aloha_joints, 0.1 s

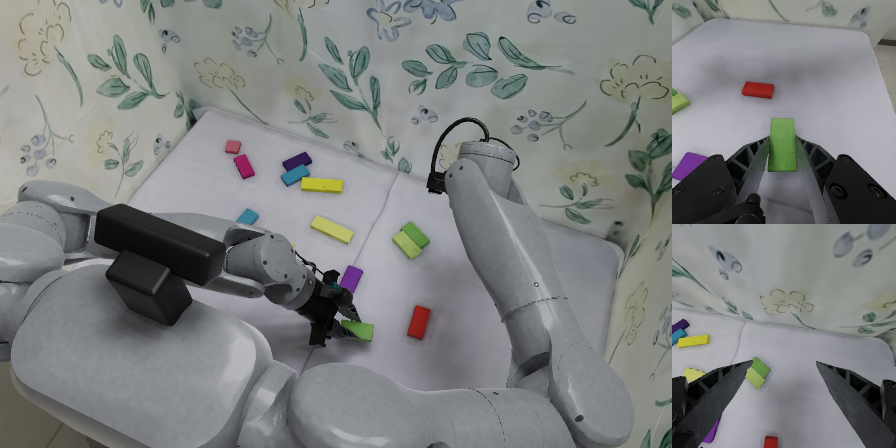R joints -39 -41 34 -94 105 51 -49, 553 -203 190, 53 7 -84, 15 -99 1, 78. L joints 50 -56 -5 -106 -42 40 -2, 287 -98 48, 16 -62 -77, -97 -24 -1, 29. Camera -103 -235 1032, 50 22 -84, 40 -92 0
[0.866, -0.974, -0.082, -1.853, -0.725, 0.693, -0.040, 0.37, -0.683, -0.722, 0.600, -1.636, 1.832, 0.897, -0.856, 1.00]

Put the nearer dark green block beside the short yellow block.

[1.027, -0.922, -0.216, -1.938, -0.846, 0.732, 0.230, 0.23, -0.683, -0.722, 0.600, -1.636, 1.832, 0.897, -0.856, 1.00]
